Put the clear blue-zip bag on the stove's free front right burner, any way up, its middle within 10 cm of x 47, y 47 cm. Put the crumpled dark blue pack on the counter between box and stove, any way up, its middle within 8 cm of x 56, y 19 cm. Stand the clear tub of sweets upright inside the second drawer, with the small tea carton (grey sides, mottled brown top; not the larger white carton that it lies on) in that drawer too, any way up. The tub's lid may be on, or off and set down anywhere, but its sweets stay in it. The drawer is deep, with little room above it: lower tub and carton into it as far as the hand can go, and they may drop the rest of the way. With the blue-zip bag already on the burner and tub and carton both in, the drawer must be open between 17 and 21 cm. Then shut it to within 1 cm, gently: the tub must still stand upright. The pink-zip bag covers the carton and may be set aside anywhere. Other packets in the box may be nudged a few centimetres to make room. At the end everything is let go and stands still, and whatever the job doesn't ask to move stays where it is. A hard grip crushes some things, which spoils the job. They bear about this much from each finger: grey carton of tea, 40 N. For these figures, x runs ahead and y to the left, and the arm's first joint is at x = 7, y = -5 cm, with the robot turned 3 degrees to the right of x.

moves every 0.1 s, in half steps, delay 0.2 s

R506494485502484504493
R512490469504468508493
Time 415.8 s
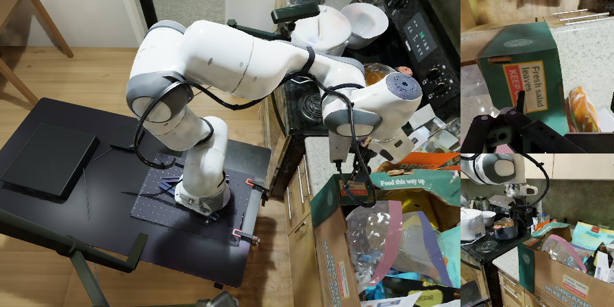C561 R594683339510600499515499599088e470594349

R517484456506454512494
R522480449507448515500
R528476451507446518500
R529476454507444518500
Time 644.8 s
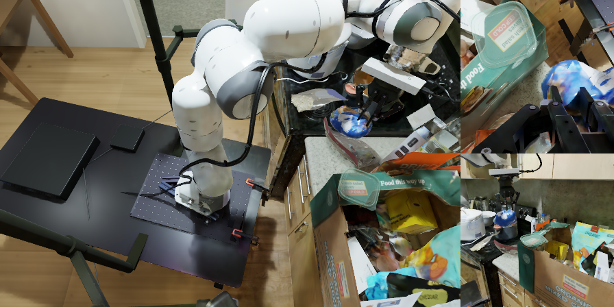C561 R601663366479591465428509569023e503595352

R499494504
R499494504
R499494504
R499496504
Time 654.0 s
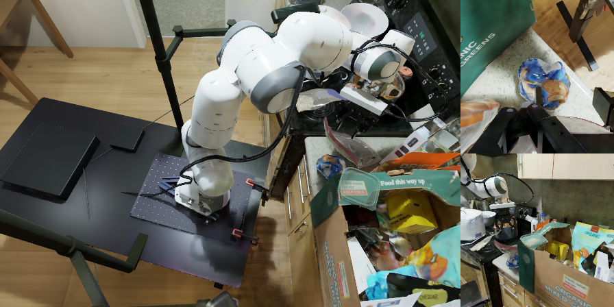C561 R606705384480591465428510568056e518601359

R509500501
R506500502
hold
hold
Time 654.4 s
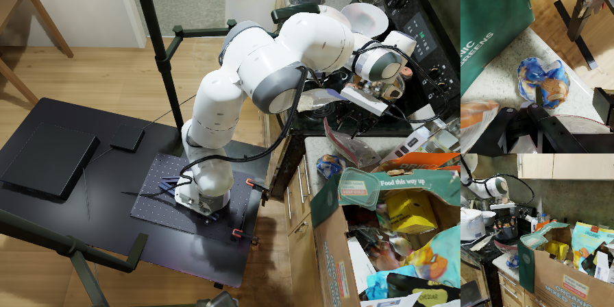C561 R607705384479592466429509570056e519602359

hold
hold
hold
hold
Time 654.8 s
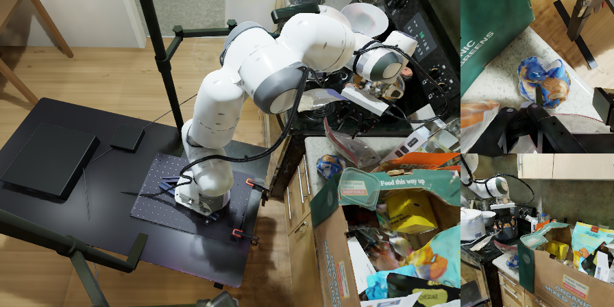C561 R607706384478592466430509570056e519602359

hold
hold
hold
hold
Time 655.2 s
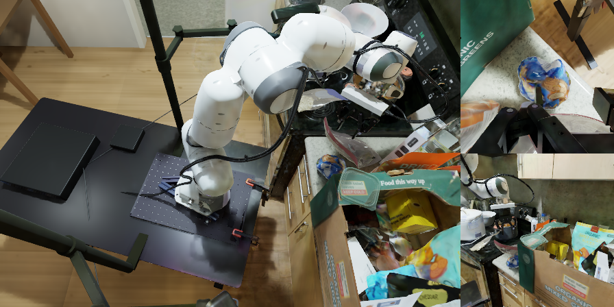C561 R607706384478592466430509570056e519602359

hold
hold
hold
hold
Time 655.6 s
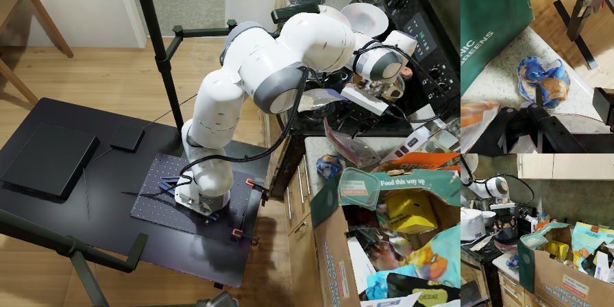C561 R607706385478592466429509570056e519602360

hold
hold
hold
hold
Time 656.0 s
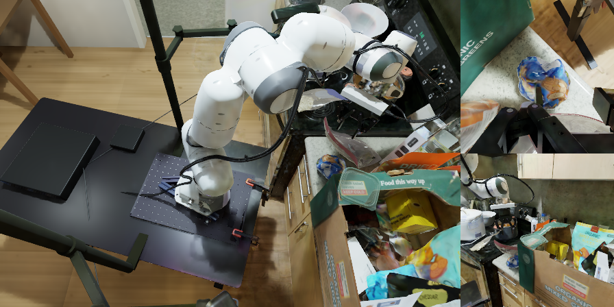C561 R607706385478592466429509570056e519602360

done
